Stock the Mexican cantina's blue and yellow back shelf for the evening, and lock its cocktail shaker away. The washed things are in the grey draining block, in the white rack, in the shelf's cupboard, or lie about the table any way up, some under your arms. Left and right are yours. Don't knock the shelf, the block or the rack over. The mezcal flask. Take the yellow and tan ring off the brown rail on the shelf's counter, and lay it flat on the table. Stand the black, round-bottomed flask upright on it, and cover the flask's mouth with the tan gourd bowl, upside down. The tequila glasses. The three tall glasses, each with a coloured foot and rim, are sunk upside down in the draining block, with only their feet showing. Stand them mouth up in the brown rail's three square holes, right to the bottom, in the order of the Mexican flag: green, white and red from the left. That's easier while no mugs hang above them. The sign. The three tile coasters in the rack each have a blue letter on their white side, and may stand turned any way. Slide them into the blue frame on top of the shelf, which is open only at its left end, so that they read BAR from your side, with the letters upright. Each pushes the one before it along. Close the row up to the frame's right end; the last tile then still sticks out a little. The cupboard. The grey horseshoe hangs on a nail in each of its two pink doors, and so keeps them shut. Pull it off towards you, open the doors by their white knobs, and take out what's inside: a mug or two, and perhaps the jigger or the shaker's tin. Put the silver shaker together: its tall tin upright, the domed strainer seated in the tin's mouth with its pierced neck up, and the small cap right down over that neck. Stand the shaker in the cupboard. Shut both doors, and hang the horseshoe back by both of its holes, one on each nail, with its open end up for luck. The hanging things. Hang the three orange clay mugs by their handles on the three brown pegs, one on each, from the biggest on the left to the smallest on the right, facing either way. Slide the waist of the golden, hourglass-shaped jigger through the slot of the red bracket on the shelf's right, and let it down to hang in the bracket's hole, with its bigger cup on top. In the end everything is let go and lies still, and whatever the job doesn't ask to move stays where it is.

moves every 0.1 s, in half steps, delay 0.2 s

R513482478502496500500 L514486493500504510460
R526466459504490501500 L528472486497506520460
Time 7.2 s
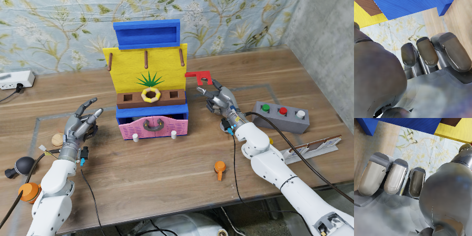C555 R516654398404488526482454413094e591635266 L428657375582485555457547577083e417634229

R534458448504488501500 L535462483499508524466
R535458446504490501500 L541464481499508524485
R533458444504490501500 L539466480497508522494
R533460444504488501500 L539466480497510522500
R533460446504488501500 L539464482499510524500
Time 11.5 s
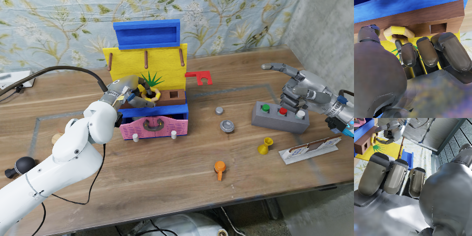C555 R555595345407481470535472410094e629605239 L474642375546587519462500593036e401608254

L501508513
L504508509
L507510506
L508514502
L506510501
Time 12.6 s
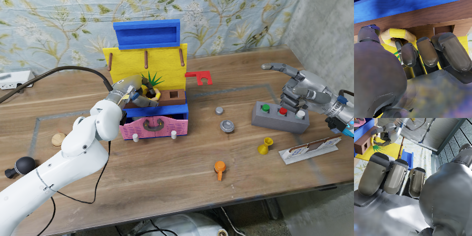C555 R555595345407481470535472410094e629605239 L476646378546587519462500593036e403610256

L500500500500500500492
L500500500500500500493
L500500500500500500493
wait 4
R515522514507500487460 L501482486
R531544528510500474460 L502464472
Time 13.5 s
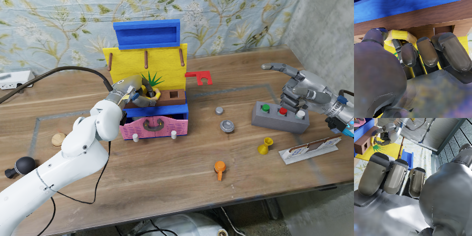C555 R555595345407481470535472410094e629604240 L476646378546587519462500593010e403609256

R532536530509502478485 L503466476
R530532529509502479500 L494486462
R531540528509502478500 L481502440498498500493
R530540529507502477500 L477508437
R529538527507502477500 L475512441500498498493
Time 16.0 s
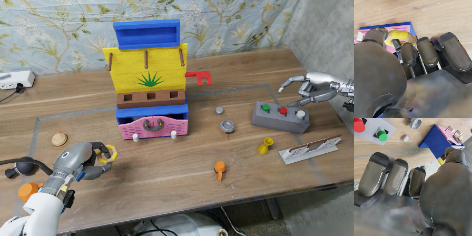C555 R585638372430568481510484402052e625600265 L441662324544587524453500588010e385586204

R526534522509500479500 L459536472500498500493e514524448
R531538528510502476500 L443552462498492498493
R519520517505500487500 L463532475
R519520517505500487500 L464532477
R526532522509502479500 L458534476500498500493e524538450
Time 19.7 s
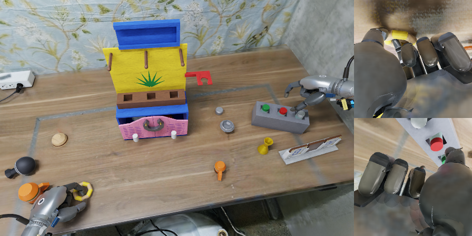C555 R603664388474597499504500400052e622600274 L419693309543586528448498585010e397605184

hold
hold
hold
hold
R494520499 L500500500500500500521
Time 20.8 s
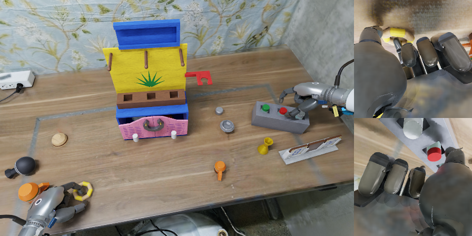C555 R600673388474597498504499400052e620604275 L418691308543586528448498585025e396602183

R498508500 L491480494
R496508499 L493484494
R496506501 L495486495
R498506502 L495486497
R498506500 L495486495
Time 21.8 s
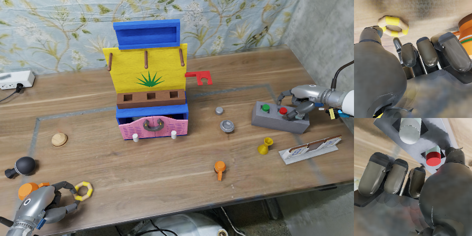C555 R600675388474597499504500400052e619605275 L415685306543586528448498585025e395597181

R498500500500500500460
R498500500500500500460
R500500500500500500471
R500500500500500500479
R500500500500500500479
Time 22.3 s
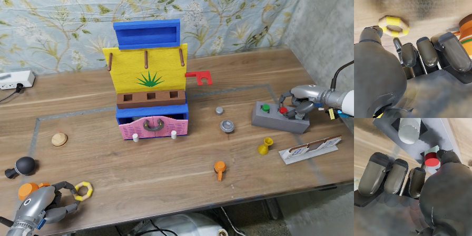C555 R599675388474597499504500400024e619605275 L415685306543586528448498585025e395597181

R500500500500500500479
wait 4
R500478500 L523476505507500487533
R500454500 L547454511515500473533
R502432502 L556444515518500465517
R500426502 L554444514518498467500
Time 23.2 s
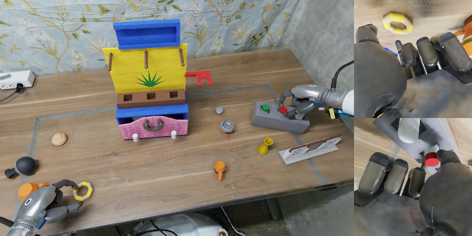C555 R599672387474596498504499400024e620603274 L420680307551580532448499586055e396598180

R500418500 L552444514518498467500
R500412500 L556444515518500467500
R479430491494502507490 L552448516518500467500
R459454480484504517490 L550450516517498469500
R466482480485502513490e497512497 L533468510511498480500
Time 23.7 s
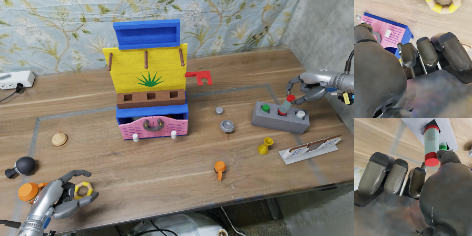C555 R597652386469595495502496400024e624598271 L435664311573553543448501585057e401605178

R462488479482502514490e494518499 L523478505507500487500
R444482475478504524490 L519480506507500487500
R433478472476504525490 L521480507507498487500
R433484468474506525490 L521480507507498487500
R434486466474506525490 L523478507507500487500
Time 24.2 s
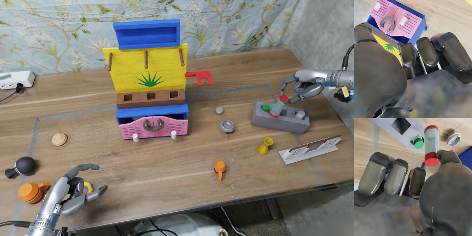C555 R586649380455587480502479402024e624600270 L440659312578542547448502585057e404609178

R434488464471504526490 L521478507507500487500
R434488464471504526490 L519480506507500487500
R434488466474504525490 L521480507507498487500
R434488464474504525490 L521480509507498487500
R434488464471506526490 L523478507507500485500
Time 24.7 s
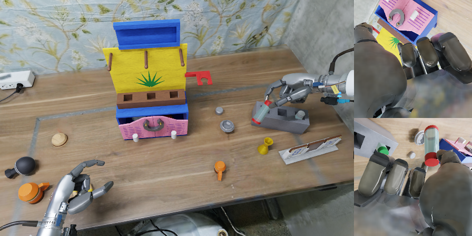C555 R570646372435567464504456410024e623603269 L446654313582530549448503585057e407614179

R434488464471506526490 L521478507507500485500
R434490464471504526490 L521480507507500487500
R435488462471504526490e497508493 L521480507507500487500
R435490462472504524490e498508491 L521478507507498487500
R435496461472504522490 L521480507507498487500
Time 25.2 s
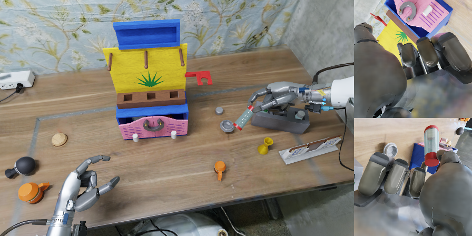C555 R553642364419538455513437424024e621608267 L451648315585517550449504586057e410618180

R433492462471504526490 L523478507507500487500
R433490460471504526490 L523478507507500487500
R435490462474504525490 L521480507507500487500
R435490462473504527490 L521480507507500485500
R435488462471504526490 L521480507507498485500
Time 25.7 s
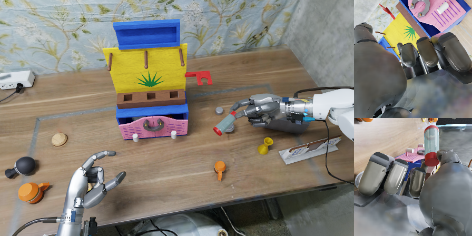C555 R537640355412508453525424440024e618614264 L457643316586504551449504586057e414623181

R435488462471504526490 L521480507507498487500
R435488462471504526490 L523480507507500487500
R435488461471506526490 L523480507507500487500
R435490461472506524490 L523480507507500487500
R435488461473504527490 L523480507505500487500
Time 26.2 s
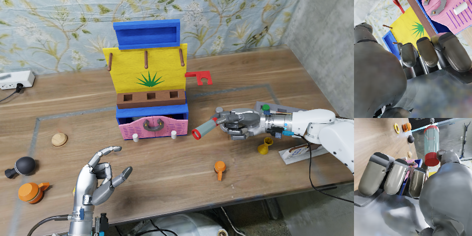C555 R521637347412476460541419458024e612623259 L462637317585491551449505586057e419628183

R435486461473504527490 L521478507507500487500
R433488460471504526490 L521478507507500487500
R434490458471504526490 L523478507507500487500
R459494472484502517490e479518475 L515488506504500493500
R465494474486500515490e483514478 L513490505504500493500
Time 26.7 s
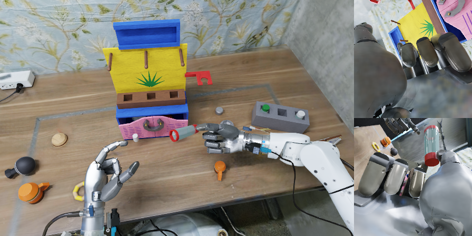C555 R505634338420446474559423476024e602633250 L467632319584478550450506586057e425632185

R464492477484502515490 L513488505504498493500
R457494472482502516490 L516486504504500491500
R473496482490500510490 L510492502
R479494485492500508490 L507494504503500497500
R480492487492502508490 L507494504
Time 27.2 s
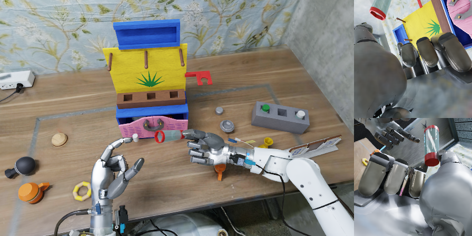C555 R497633334425436483567427483024e596638244 L470629319582472550450506586057e428634187

R477494482492500508490 L507494504503500497500
R483496484492500506490 L505494503
R484494488492500506490 L505496503501500496500
R484494488494500507490 L506496501
R484494488494500507490 L506496501501500496500
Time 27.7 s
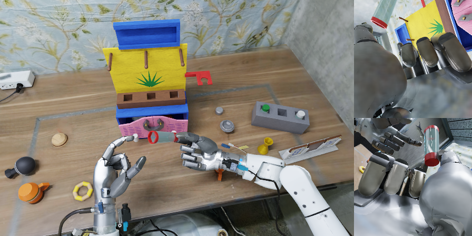C555 R493633332429431488570430487024e593639241 L471628320582470549450506586057e429635188

R486496489494500507490 L505496503
R492496492 L503498503
R497496495
R500496498
R500496498
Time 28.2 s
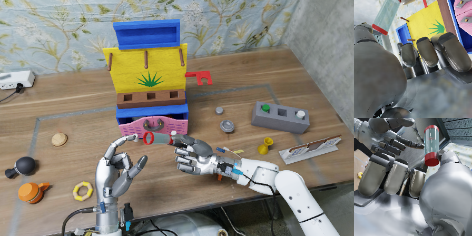C555 R491632331431428490573432489024e591640239 L472627320581468549450506587057e430635188

hold
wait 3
L516494510
L527488516500498502500
L527484515
L520486511
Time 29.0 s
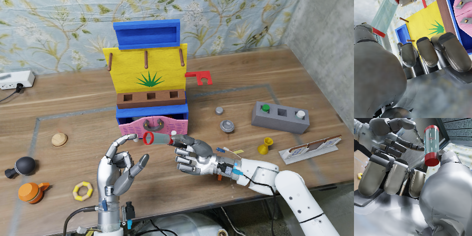C555 R491632330432428490573432489024e591640239 L475627322581469550450507586057e431636189

L518490510
L516492510500500502500
L514492509
L509494506
L509494504
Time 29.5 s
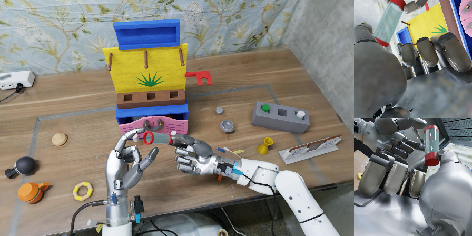C555 R491632330432428490573432489024e591640239 L479624325581470550449506586057e434638191

L511494505
L513494507
L507494504
L502498500
L500500500
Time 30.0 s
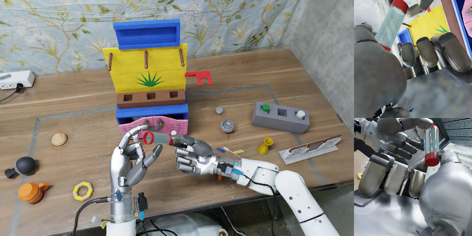C555 R491632330432428490573432489024e591640239 L481624326581470550449506586057e435638191

hold
L500498500500500500460
L500498498500500500460
L500500498500500500466
L500502500500500500475
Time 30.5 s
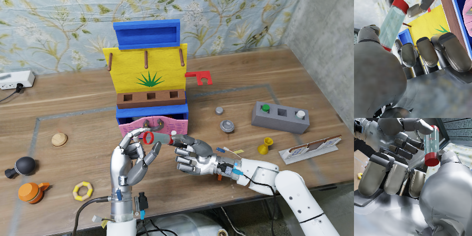C555 R491632330431428490573432489024e591640239 L481623326581470550449506586028e435638192

L500500500500500500475
L498500500500500500475
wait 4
R500500500500500500523
R500502500500500500523
R514516501500500500517
R528534504
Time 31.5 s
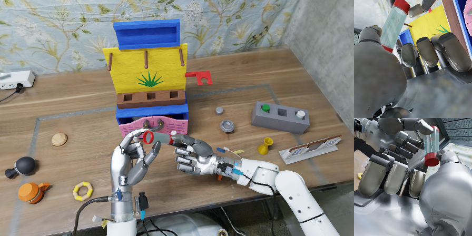C555 R491631330432427490573433489039e592640240 L481623326581470550449506586028e435638192

R548548515502502490500
R561548522507502485500
R552536522509502488500
R550526524511502486500 L508504528494496509490
R551518526517502481500 L513506558488490516490
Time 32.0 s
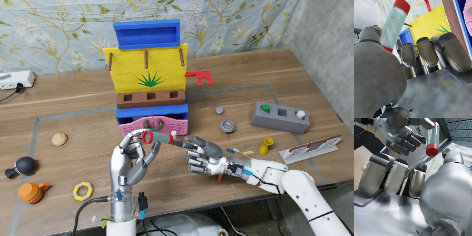C555 R501639332429431486570430486041e597638241 L481623326581470550449506586028e436639192

R556516531518504477500 L511496566490488516490
R557514529517504479500 L513492567490488516490
R559514528519502478500 L514496571490488518490
R557516528517502479500 L515492567490490516490
R557516529517502479500 L515492567490490516490
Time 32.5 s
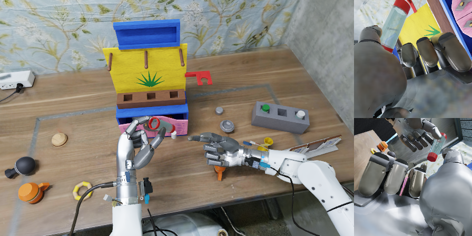C555 R513642337419446478558423475041e605632245 L484627342579490560440508580028e439641199

R559516530519502478500 L517494570490488518490
R559514530519502480500 L515492567490488516490
R557512528517502479500 L517492568490488516490
R559514528517502479500 L518494572490488518490
R557512528517504479500 L517494568490490516490
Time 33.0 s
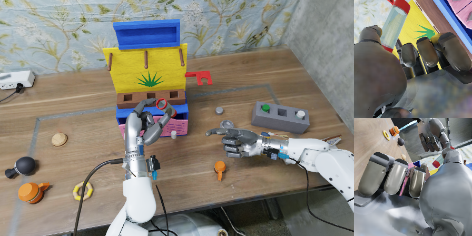C555 R526645343411465471545419463041e612626248 L487628358572509569431506572028e445644212

R559516528517504479500 L517494568490490516490
R559516528519502478500 L518498572490490518490
R559514528519502480500 L521496570490490518490
R563514529519502478500 L515504561493494513490
R569518530520502476500 L510512554496496507490
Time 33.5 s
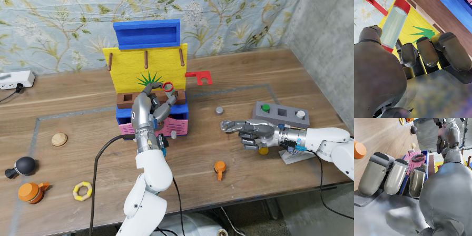C555 R539647348407485467531420449041e617621251 L490630376562527573423502564028e451643228

R555512527517502481500 L502516537
R557512528517504481500 L502504519
R565516529519502478500 L503496505
R558512526517502481500 L502494502
R558510526517502481500 L502494500
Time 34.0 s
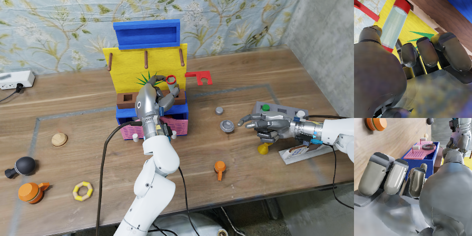C555 R555651355406510467515426435041e621616252 L491633383560531574422501563028e453642236

R563514529522502476500 L502494500
R556512525517504481500 L502492500
R556510525517504481500 L502492500
R567516528520502476500 L502494500
R557510528517502481500 L502494500
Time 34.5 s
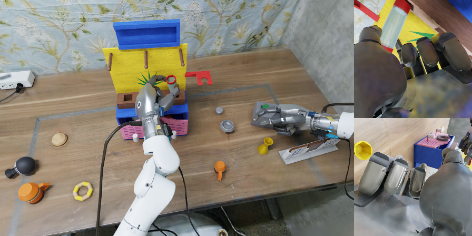C555 R566654359409528470505434425041e623612253 L491633383560531574422501563028e453642236

R557510528517502481500 L502494500
R565512529521502478500 L502494500
R556510525519504482500 L502494500
R557508528517504481500 L502494500
R565512529519502478500 L502494500
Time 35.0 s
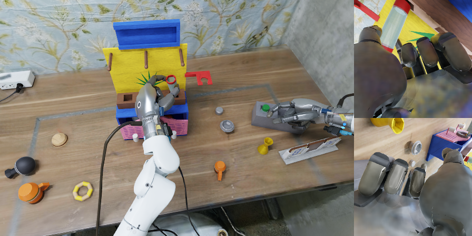C555 R581657366416549477493448415041e624610255 L491632383560531574422501563028e453642236

R558508526517502481500 L502496500
R556510525519502482500
R563514529521502478500
R556510525516502483500
R556510525517502481500
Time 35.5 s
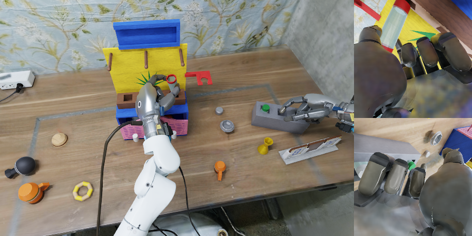C555 R593659371425565486486463408041e624609257 L492632383560531574422501563028e454642236

R565512529522502476500
R554508523516502483500
R552508522516502483500
R554510525517502479500
R552508522516502483500
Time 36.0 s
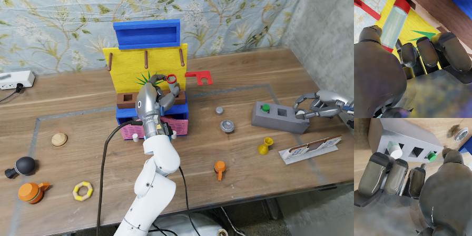C555 R606662376436577497481480404041e624608260 L492632383560531574422500563028e454642236

R532504513510502490500
R528506511508502492500
R528506511509500490500
R530504513508500492500
R524502512508502494500
